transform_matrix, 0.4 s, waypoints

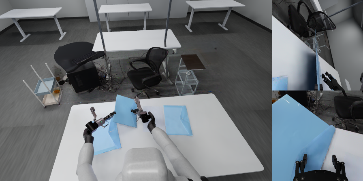R 734 -8 61, 79 24 -57, 29 -96 1, 66. L 669 197 103, 68 -67 -29, -4 -43 90, 5. Camera -85 33 1161, 70 -4 -71, -8 -100 -2
right matrix: 0.542 0.290 0.789 0.734 0.169 -0.957 0.235 -0.008 0.823 0.006 -0.568 0.061; gripper: 0.066
left matrix: 0.730 -0.043 0.682 0.669 0.601 -0.435 -0.671 0.197 0.325 0.900 -0.292 0.103; gripper: 0.005

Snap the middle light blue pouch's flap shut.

right matrix: 0.547 0.292 0.785 0.734 0.172 -0.956 0.236 -0.004 0.820 0.006 -0.573 0.051; gripper: 0.067
left matrix: 0.732 -0.044 0.680 0.669 0.599 -0.436 -0.672 0.195 0.326 0.899 -0.293 0.103; gripper: 0.000
